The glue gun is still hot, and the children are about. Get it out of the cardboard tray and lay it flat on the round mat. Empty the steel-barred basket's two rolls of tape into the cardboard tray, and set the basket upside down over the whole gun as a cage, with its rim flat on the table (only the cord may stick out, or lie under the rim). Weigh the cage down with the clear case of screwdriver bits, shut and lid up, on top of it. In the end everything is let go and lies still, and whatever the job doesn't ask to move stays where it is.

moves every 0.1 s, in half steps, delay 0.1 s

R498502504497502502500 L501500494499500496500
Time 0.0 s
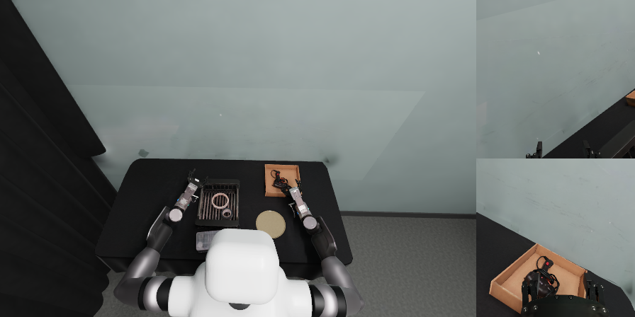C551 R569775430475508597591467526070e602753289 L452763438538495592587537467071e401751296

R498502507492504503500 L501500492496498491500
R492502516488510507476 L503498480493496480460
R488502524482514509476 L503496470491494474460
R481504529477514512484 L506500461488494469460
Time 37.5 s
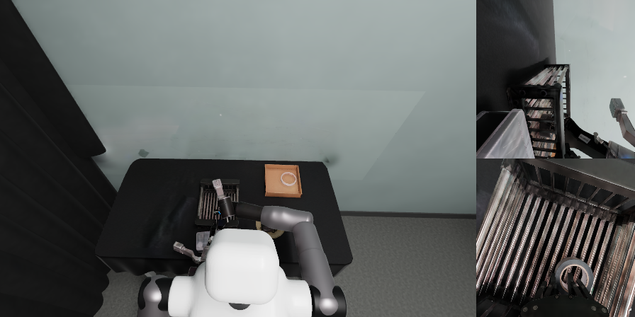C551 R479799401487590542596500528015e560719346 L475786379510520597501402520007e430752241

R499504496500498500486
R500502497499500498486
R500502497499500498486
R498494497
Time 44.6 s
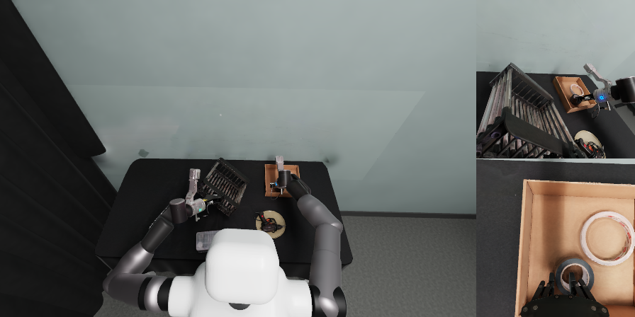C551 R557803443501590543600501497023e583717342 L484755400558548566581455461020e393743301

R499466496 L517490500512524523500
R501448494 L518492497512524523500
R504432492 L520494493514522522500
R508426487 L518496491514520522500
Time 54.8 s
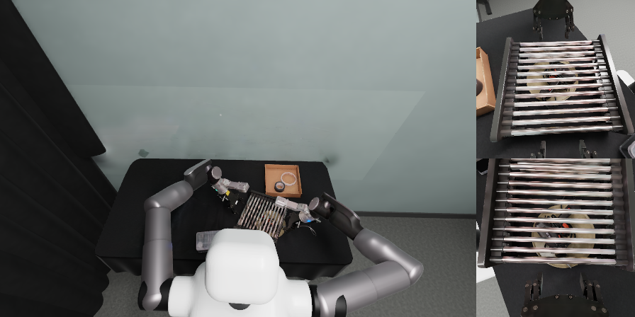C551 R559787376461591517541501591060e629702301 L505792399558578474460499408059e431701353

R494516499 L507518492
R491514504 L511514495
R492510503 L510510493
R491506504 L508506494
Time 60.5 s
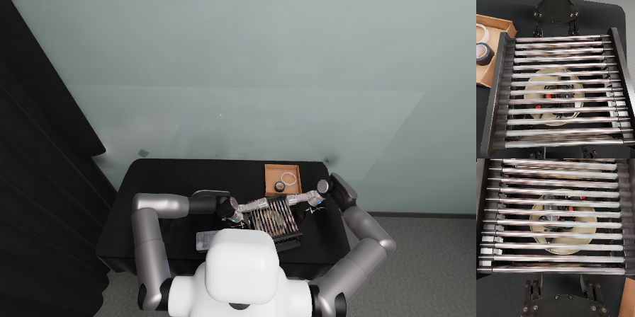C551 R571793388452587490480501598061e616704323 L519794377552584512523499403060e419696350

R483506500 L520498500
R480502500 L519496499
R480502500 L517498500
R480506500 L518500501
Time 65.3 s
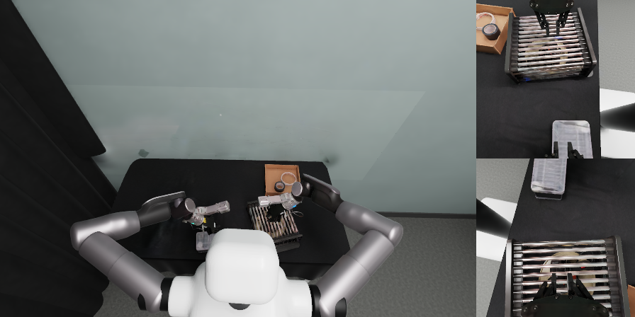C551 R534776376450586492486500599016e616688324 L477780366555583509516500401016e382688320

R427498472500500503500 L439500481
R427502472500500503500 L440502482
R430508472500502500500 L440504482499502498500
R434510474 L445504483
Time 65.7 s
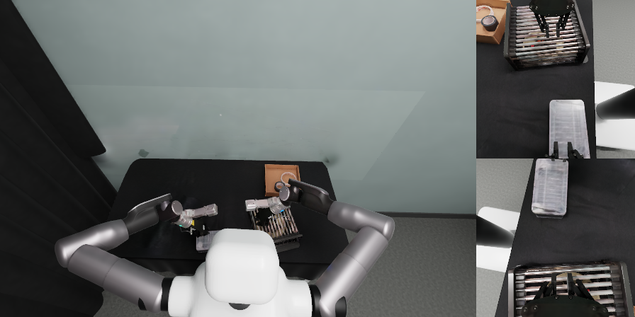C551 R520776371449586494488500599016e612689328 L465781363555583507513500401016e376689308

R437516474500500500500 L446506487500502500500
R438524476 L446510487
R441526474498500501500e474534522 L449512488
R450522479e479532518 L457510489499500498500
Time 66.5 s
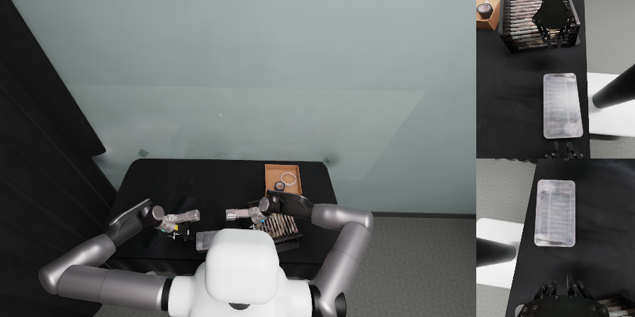C551 R500783364448586495490500600016e603696336 L448784359556583506510500401016e372693293

R484506495 L485504496498502501500
R485506496 L488504497
R488506497 L488504497
R488506497 L489504495
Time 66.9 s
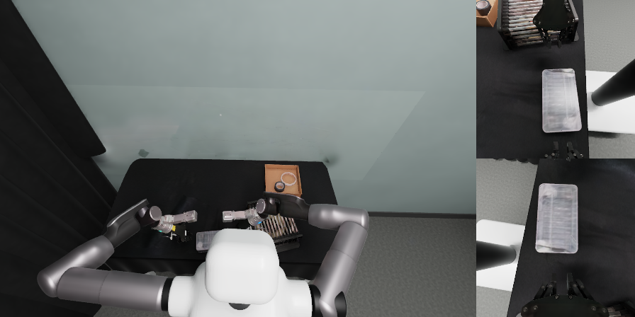C551 R497785363448585495490500600016e601698338 L445785358556583505509499400016e372694291

R488506497 L488504497
R490502497 L492502496
L496502498
hold
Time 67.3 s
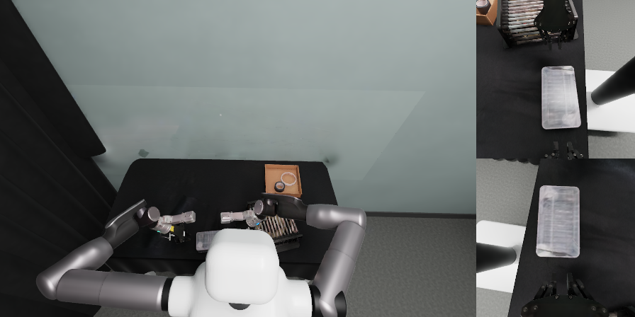C551 R495786362448585495490500600016e599699338 L444785358556583505510499400016e372694290

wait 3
R498508501 L500508497
R498518501 L502516496
R498538497 L505538496
R496556495 L506554498
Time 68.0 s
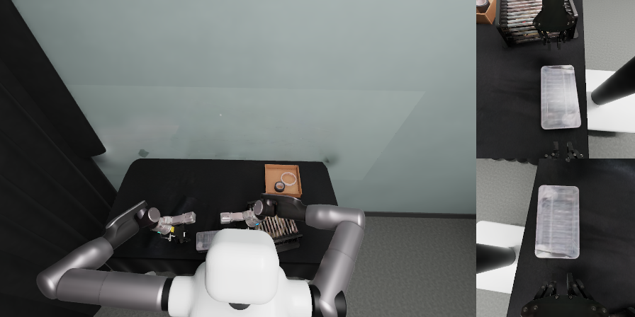C551 R494789363448585495491500600016e598701339 L444788358556583505510500400016e372694293

R495566494 L507564492
R495568494 L508566494
R492556493 L511556492e507516530
R491546494 L512544493e507520522
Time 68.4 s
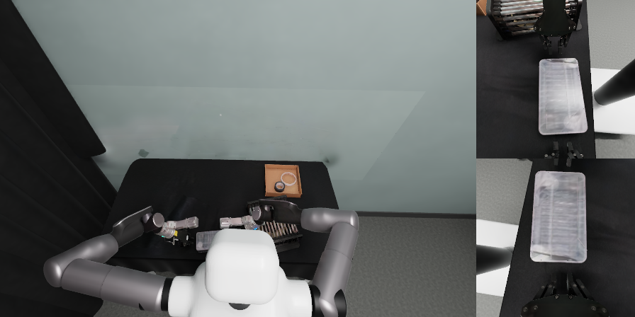C551 R493801362448585495491500600016e595707340 L446800357556583505509500400016e373694299

R486528498 L515528497
R483518497 L517518500
R482508499 L518508501
R483504497 L518502501
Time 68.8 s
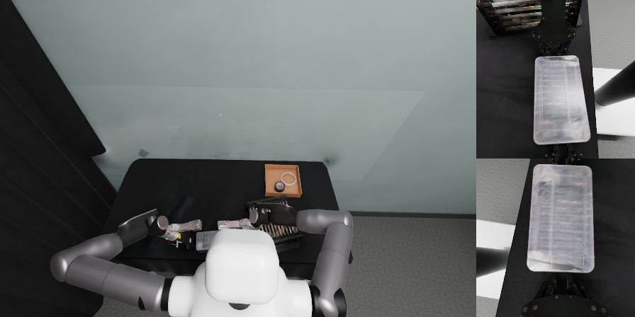C551 R490805361448585495490500600016e592710341 L449804357556583505510499400016e374696303

R484502499 L517500503
R484500499 L518498501
R485492496 L517492500
R484484495 L519484499
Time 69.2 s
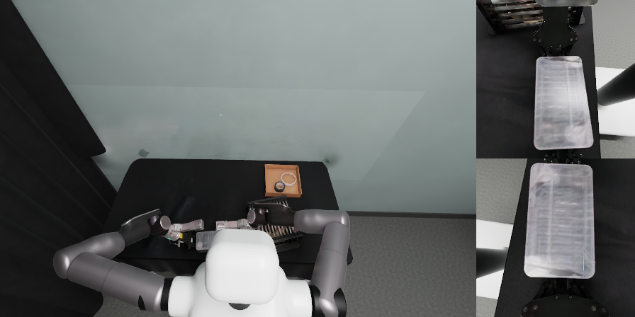C551 R489806362450586495491501600016e590710341 L449805358554584505511499401015e375696304

R484470495 L519470499
R484458499 L519458499
R484438499e515486497 L519440499
R484424499e516480495 L520426497501502494500
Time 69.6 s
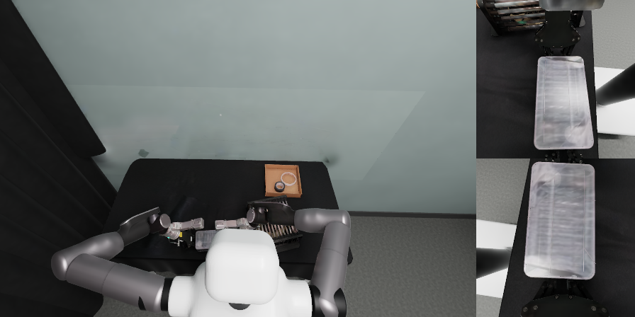C551 R489802361450587495491501600016e591708342 L449801358554584505511499401015e374696302

R486408501 L520410500504502495500
R486400501 L520402500504502495500
R486402501 L520404500504504495500
R484408499 L520410500502504496500
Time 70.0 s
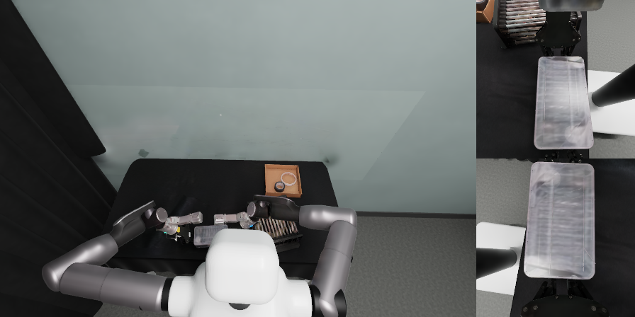C551 R489787361451587495492502600016e595703341 L449786358554584505512499401015e372694295

R484430499 L520432497501504494500
R484448499 L520452497504504495500
R484470495 L520472493501504494500
R484480495 L520484493501504494500
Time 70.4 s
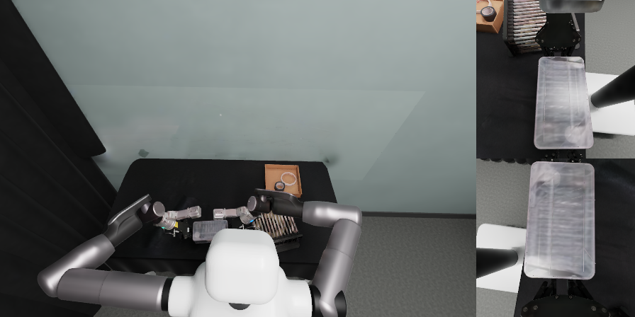C551 R489777362451587495492501600016e596698340 L449776358554584506512499401015e372694292

R484484492 L518490491
R484484492 L518490491
R482486493 L518490491
R482486493 L518490491
R482486493 L518490491
R482486493 L518490491
R482486493 L518490491
R482486493 L520490493
R482486493 L520490493
R482486493 L518490491
R482486493 L518490491
R495486496 L531490495
R506484501 L542488499
R529484509501496504500 L565488504500502497500
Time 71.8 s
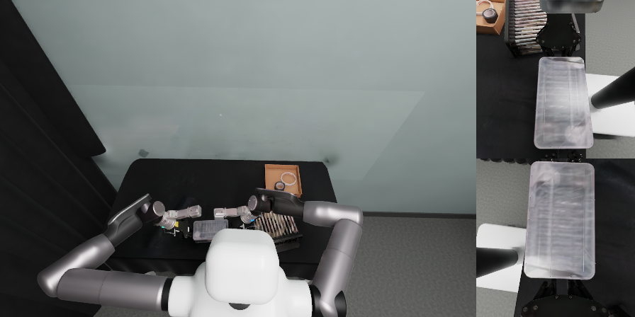C551 R491777363451587495492501600016e597697340 L451775359554584506512499401015e372694293

R547482513501494504500 L582486507
R532484506501494504500 L568486502
R531484509502494506500 L568488502499504496500
R543484511502492506500 L581488505
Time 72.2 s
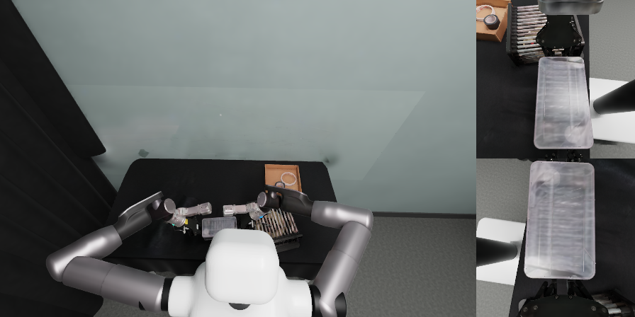C551 R501776366451587495491501600015e603694336 L461774362554584507514499401015e374692302

R542484514499494506500 L580486508502502496500
R542484514499494506500 L579488509
R548486515502494506500 L584488510502502496500
R542486514502494506500 L579488509
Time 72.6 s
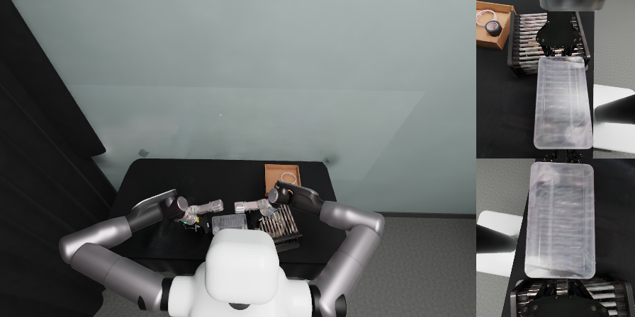C551 R515775370451587494488501599015e610692331 L475774365553584508517499401014e379691315

R541486512499494506500 L579488509e534514557
R548488515501492504500 L585488512501502494500e539518560
R545490514501494504500e519506479 L581488510
R545490514501494504500e519508479 L580488511502502496500
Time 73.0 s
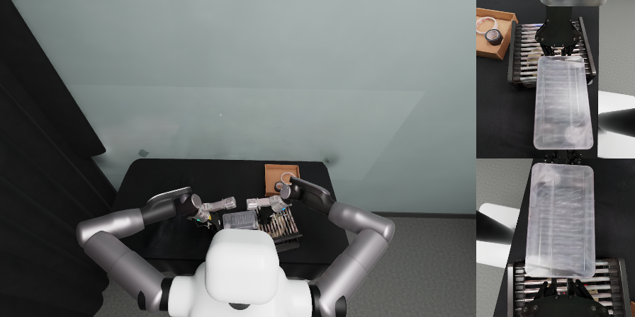C551 R527775374451587492486501599015e614691326 L487774368554584509518499402014e386693326

R547488517499494506500 L585488515502500496500
R543488515501496504500 L581486513
R543490515501496504500 L581486513501502494500
R549492516501494504500 L587488513501500494500
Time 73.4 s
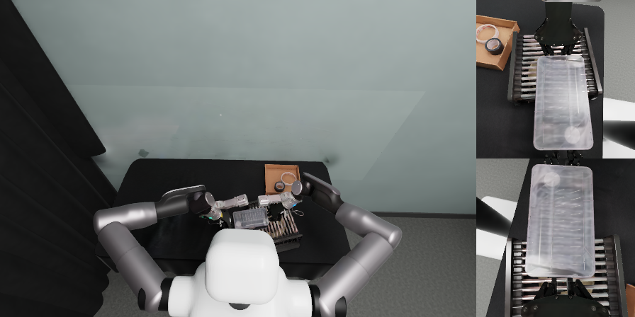C551 R539775378451587491484501599015e617692322 L499775371553584509520498402014e395694336

R543492515501494504500 L579486514
R543494515501494504500 L581488513504500495500
R549496516500494503500 L586490516e561524539
R545498514 L582488514
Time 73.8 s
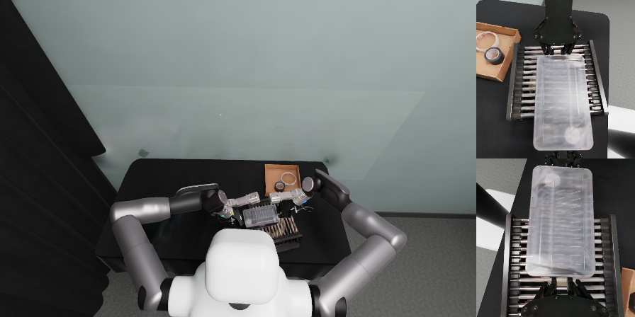C551 R550775381451587490482500598015e619692321 L510775374552585511522499402014e404696343

R543504515501496504500 L579492514501500494500
R547508517501494504500 L585498515501498494500
R529506509 L566494509501500494500
R509514506 L545502504501502494500
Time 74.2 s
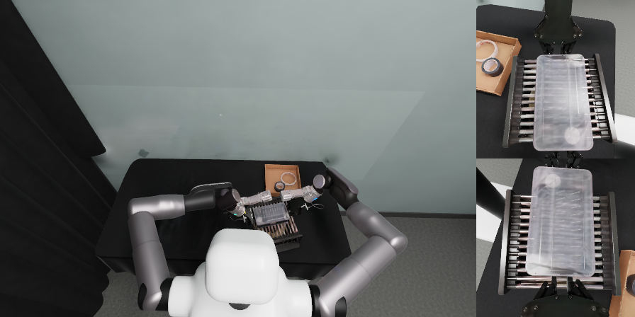C551 R562776385451586490480500598015e619693320 L522777377552585512523499403014e415700348

R502524503500494503500e487496517 L538512504501500494500
R497530500e486496518 L533520501501500494500
R488526497 L523518498501502494500
R480518497 L517512500501502494500
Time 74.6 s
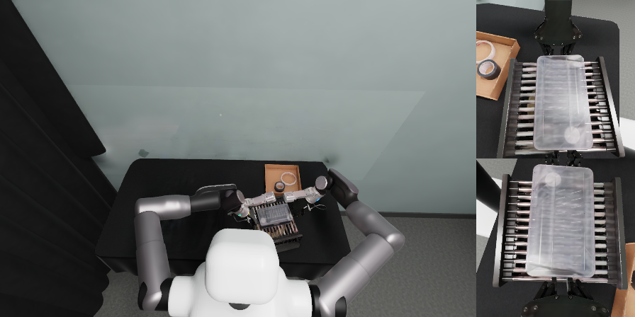C551 R565782386451587489479501598015e618693322 L526782378552584512524499403014e419703350

R482514496 L518508497
R485508496 L515500497
R488504497 L512498496
R494500499e493490508 L504496495
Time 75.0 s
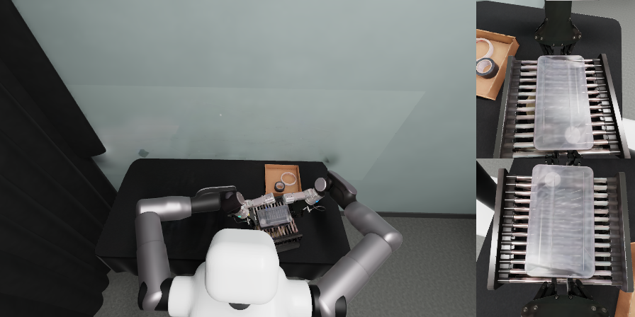C551 R566785386451587489479501598015e617694323 L526785378553584512523499403014e419704350

R501500502e492488509 L495496494
R508496504 L491494492
R514494505 L486494491
R518484504 L484482495
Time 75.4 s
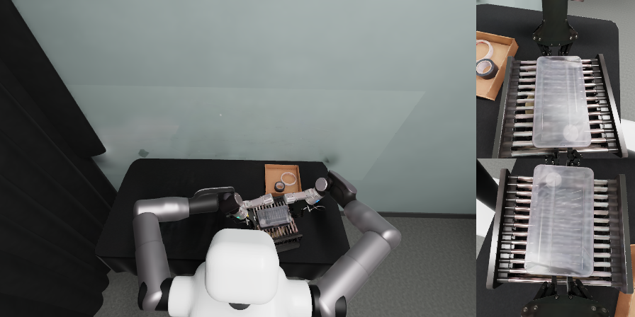C551 R566785387450586488478500597015e616693324 L525784377555583512523499403014e417704349

R520472503 L482470496
R521452505501504502500 L484452495502498499500
R521440505501506502500 L482438493502496499500
R523428498502512499540e521456467 L479426488503490500540
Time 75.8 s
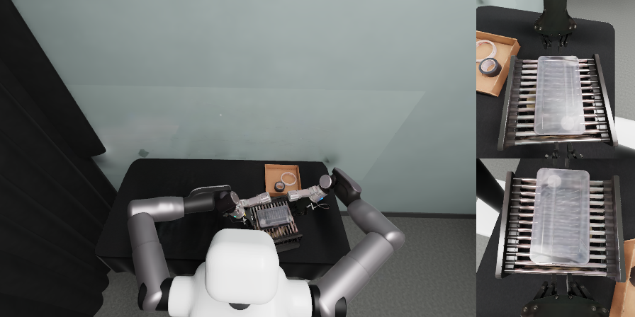C551 R569779387449585488479501598015e618690322 L522778375554583512524498403014e413702347

R524420492502518499540e526452454 L475418483503482500540
R527420490502522499540 L478418477502480499540
R525422487501522502524 L481422477502480499527e476462488
R517442490501516502513 L485442483502484499515e484454492
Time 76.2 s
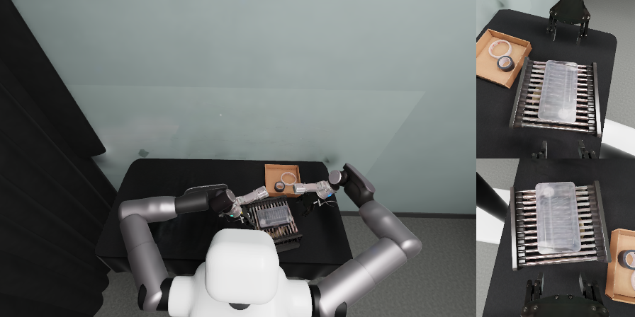C551 R574762385449586496494501600066e623683313 L517761371552583519539497408064e407697345

R512462493503512500500 L488460494504490499506
R505482496 L492484496
R503494498e499490496 L498494497
hold
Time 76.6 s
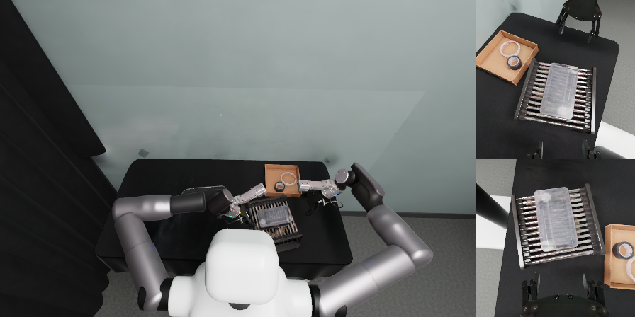C551 R575757384448585499499500600070e625682308 L515756370551583523543499410069e405693344

hold
hold
hold
hold
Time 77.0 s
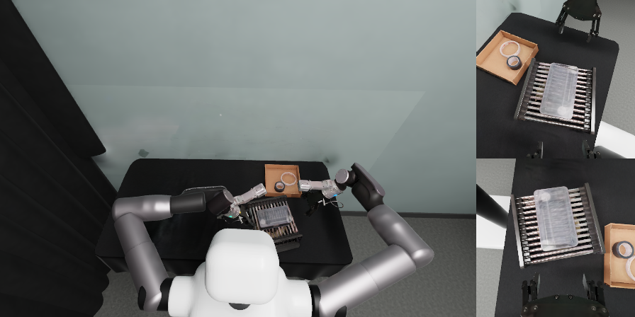C551 R576757384448586500499500600070e625681308 L515756370551583523543499410069e405693344

hold
hold
hold
hold
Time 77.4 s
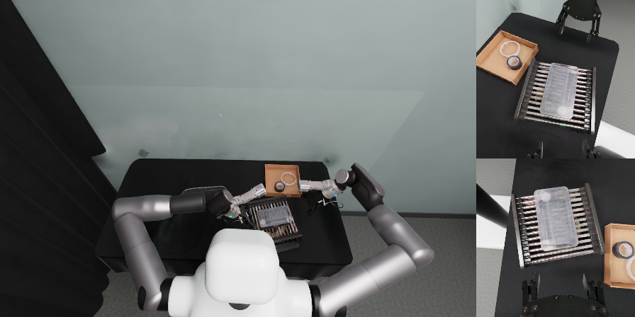C551 R576757384448586500499500600070e625681308 L515756370551583523543499410069e405693344

hold
hold
hold
hold
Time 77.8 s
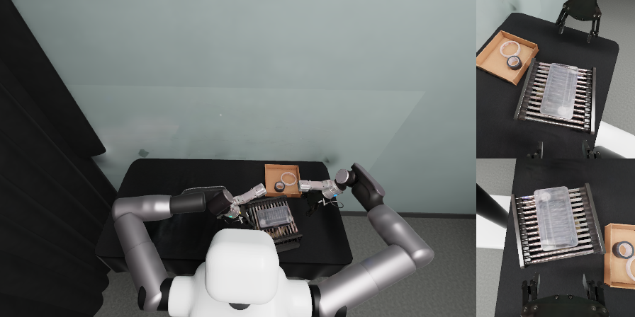C551 R576757384448586500499500600070e625680308 L515756370551583523543499410069e405693344

hold
hold
hold
